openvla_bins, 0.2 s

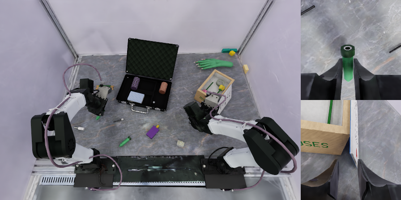R 333 50 864, 67 -45 58, 74 42 -52, 29. L -276 70 910, 18 22 96, 89 38 -25, 16. Camera 859, -3 -49 -87

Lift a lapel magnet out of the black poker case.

112 130 111 122 121 118 83 128 128 128 128 128 128 0
